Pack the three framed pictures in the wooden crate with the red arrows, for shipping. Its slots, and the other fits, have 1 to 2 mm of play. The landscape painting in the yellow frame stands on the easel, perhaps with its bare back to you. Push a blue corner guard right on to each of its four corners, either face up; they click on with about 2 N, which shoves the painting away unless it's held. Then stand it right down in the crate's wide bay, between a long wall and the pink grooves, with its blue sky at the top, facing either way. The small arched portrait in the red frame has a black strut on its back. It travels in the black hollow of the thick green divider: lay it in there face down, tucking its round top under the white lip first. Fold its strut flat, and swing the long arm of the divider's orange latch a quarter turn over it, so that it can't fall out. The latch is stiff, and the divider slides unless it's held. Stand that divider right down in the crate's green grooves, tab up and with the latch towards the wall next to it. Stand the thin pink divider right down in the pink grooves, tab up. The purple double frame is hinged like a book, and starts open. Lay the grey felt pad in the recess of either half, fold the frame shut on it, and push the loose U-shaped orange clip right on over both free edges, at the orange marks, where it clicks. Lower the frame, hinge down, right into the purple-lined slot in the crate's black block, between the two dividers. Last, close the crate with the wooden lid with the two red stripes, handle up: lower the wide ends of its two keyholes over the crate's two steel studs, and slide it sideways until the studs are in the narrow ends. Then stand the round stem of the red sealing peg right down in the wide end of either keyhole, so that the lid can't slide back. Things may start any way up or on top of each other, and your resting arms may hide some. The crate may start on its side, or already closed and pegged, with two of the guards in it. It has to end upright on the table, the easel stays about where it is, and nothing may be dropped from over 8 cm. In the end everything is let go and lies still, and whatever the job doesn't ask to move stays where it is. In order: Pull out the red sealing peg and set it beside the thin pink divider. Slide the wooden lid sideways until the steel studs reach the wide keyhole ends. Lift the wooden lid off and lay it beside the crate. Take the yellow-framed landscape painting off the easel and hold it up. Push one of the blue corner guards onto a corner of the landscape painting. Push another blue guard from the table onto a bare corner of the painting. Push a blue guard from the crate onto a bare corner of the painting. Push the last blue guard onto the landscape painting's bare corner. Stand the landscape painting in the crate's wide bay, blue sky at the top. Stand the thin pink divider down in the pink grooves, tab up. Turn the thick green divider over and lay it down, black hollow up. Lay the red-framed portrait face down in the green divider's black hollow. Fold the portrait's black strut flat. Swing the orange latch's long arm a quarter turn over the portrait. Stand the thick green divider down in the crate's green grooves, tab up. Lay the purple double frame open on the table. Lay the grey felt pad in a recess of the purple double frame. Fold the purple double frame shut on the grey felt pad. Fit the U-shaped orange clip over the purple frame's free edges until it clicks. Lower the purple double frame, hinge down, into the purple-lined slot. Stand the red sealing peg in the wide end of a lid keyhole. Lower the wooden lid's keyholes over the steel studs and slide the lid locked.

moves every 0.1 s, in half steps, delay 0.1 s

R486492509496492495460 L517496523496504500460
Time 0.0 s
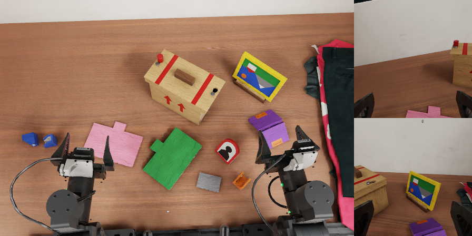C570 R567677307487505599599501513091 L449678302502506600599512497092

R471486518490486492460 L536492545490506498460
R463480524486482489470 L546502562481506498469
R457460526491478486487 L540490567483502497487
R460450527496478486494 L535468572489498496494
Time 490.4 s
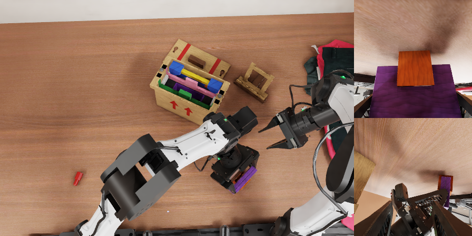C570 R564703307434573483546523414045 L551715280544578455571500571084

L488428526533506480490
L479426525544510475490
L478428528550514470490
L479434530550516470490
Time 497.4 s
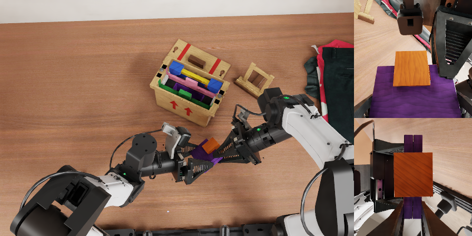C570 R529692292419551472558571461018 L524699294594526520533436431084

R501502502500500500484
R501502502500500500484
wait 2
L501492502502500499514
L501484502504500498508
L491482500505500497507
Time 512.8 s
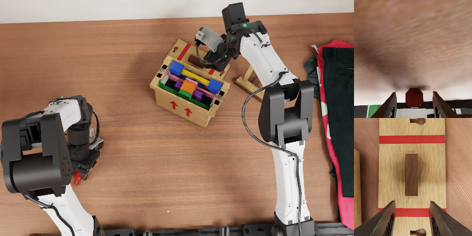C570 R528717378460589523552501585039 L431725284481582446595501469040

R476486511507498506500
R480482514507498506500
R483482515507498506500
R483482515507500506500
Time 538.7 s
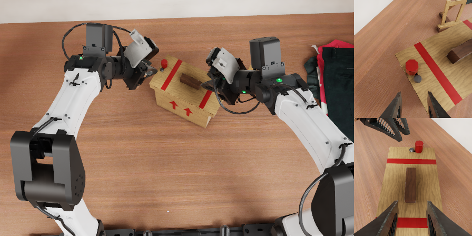C570 R523681342430561537546499589032 L487686354565566539555495417028

L504434505516504492500
L504438505516504492500
L501446506514502496500
L499464507510500498500
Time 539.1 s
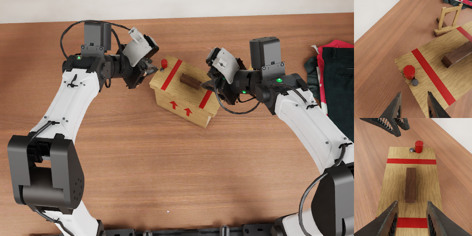C570 R523681342430561537546499589032 L488680354567562541553497416028

L496484506
hold
L497504503
L499504503
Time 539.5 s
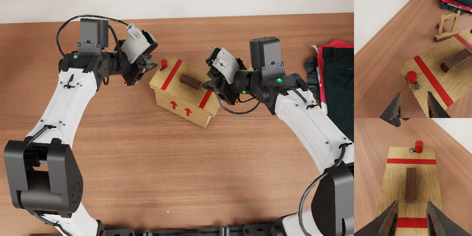C570 R523681342430561537546499589032 L488677355568560542554499416028

L501504502
L501504502
L501504502
L500504500
L500504500
L500504500
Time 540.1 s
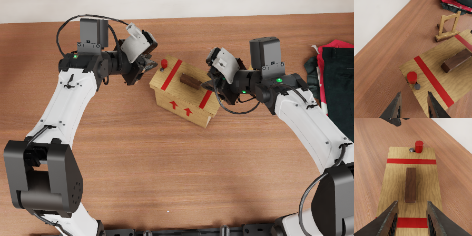C570 R523681342430561537546499589032 L488677355568560542554499416028

L500504500
L500504500
L500504500
L500504500
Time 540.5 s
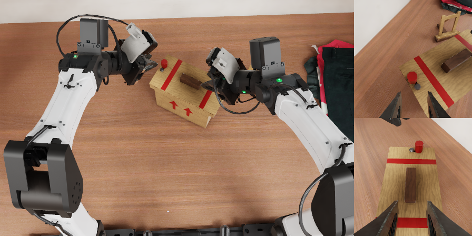C570 R523681342430561537546499589032 L488677355568560542554499416028

L500504500
L500504500
hold
hold
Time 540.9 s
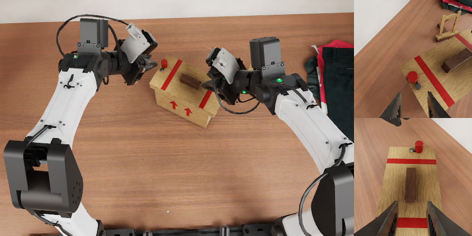C570 R523681342430561537546499589032 L488677355567560543554499416028

done
